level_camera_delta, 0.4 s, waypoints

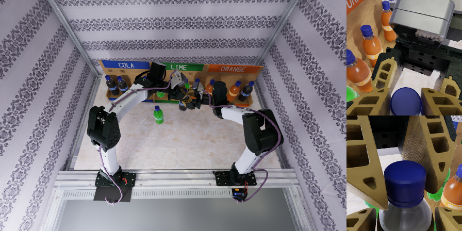R 54 662 487, -96 14 25, 25 1 97, 56. L 53 620 489, 89 45 10, 12 -3 -99, 28. Camera 848, -1 87 49, 100 1 0

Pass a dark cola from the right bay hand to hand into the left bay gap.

R513514495493501497524 L494479505506502495472
